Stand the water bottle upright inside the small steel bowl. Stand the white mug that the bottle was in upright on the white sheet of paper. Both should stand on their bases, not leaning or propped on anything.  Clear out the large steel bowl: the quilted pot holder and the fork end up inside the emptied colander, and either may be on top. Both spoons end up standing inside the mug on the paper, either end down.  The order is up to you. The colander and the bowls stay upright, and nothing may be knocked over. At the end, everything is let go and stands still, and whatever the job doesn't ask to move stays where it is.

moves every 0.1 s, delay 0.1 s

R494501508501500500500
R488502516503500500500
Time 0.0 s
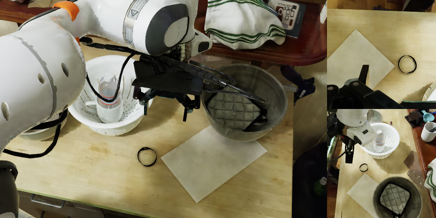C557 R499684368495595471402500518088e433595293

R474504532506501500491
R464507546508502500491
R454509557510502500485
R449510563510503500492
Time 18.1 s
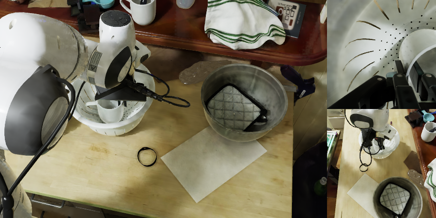C557 R467736414496600500400496502008e440600323

R501501499499501500492
R501501498499501500492
R501501498499501500492
R501501498
R501501498
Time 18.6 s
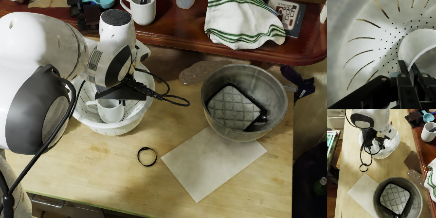C557 R467735414496600500400496502008e440600323

R500501498
R500501499
R500501499
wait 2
R500490499
R500478499
R500456499500500498492
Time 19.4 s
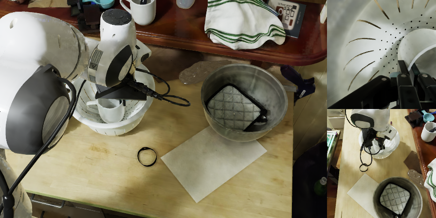C557 R467735413495600498400495503008e440600322

R500433500
R501412501502499496493
R500399500503499496493
R504401494503499496493
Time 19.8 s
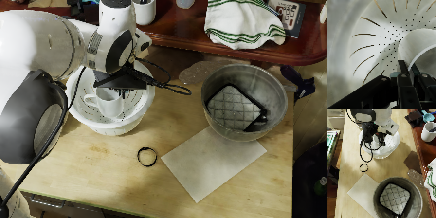C557 R468716414496600497400496503007e437598314

R508409488503500496493
R522428476503500496493
R535444466503500496493
R552462454502499497493
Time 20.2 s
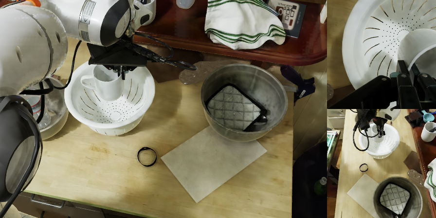C557 R475697409499600498400499505007e435596304

R562474445502498498493
R566482439502497499493
R566485436503496499493
R563488437503500499493
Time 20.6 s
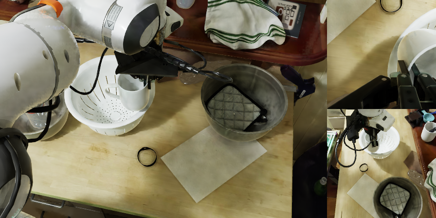C557 R497694392499600497400499507007e435595297

R560489440503503499493
R552496447503514498493
R545503453503523498493
R537510462503531498493
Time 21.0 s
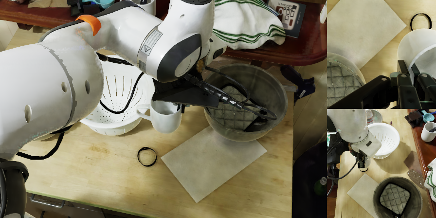C557 R514696375498600497403498525007e436595294

R533515471503536497493
R531527477503536496493
R531538480502535496493
R526550485502525497493
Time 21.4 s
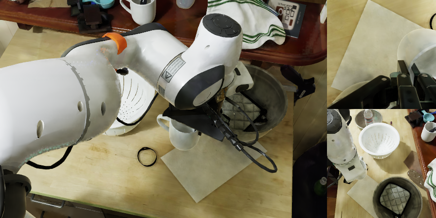C557 R523705366498600497419500558007e439596297

R521557489502516497493
R515555495503508497493
R510550499503504498493
R507536503504502498493
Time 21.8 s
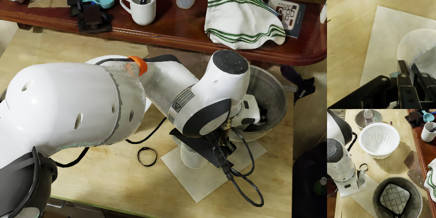C557 R528722361498600496425501566007e445597303

R506524504504500498493
R505509505505499498493
R504498505505499498493
R504492506505498498493
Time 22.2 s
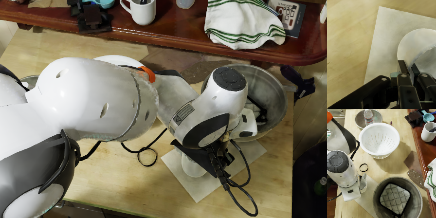C557 R528731361498600495427502568007e449598308

R503489506505498497493
R503489506505498497493
R503489506505498498493
R501490504505498498493
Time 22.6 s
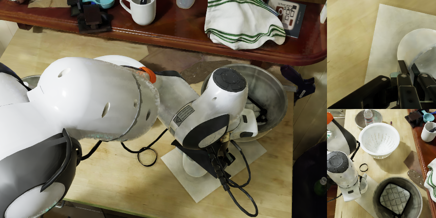C557 R529730362499600497426502568007e449598308

R499491502504498499493
R497493501
R495497500
R496500500
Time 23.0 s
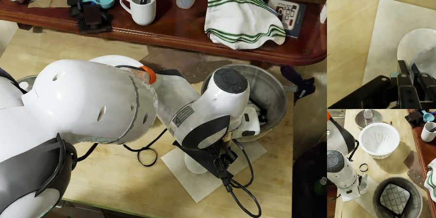C557 R530728362500600500425500566007e448598307

R497501500
R499502501
hold
hold
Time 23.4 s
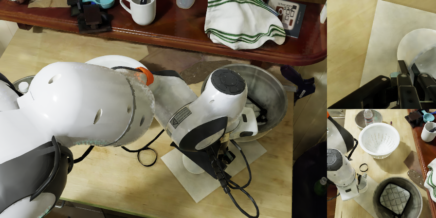C557 R529728362500600500425500566007e447597306

R502501500
R502501500
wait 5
R501510501
R500518501501500499493
R499524501
R498527500
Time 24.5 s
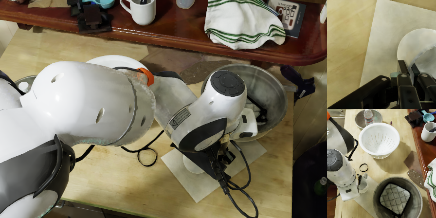C557 R529731363501600502425500567007e448598307

R498524499
R499520500
R500513500
R499507500
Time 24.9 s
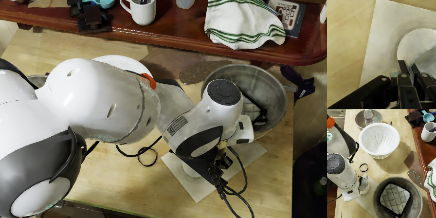C557 R529737363501600501425500567007e450599310

R499504500
R499504500
R499504500
R499504500
R499504500500500499527
R499504500500500499527
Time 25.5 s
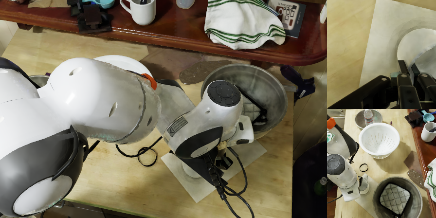C557 R529737363501600502425500566008e451599311

R499504500500500500526
R497504499500500500517
R498502499500500500509
hold
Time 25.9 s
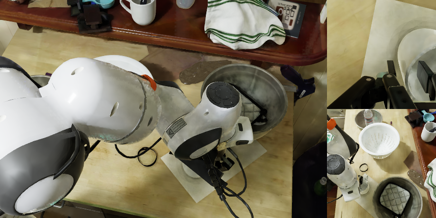C557 R529738363502600502425500566034e451599311

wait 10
R500488500
R500478500
R500457500
R499439499
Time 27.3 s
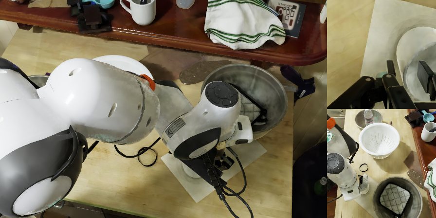C557 R529735364502600503425500566034e449598308

R503432507499500502507
R507432516500500503507
R514449533500500505519
R520468548500499507513
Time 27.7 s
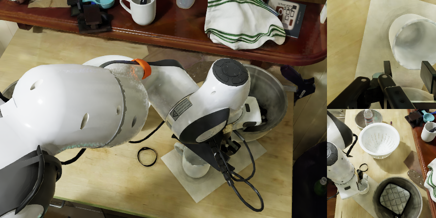C557 R531715368501600506424497565042e445597304

R524486562501498509526
R529498571500496510517
R533508575500495509526
R536512577500495509520
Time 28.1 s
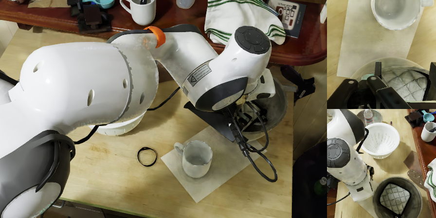C557 R536708385494599511423488563069e450600312

R536518575499495508517
R534522571499496507508
R531525562498497505507
R527527553498497504500
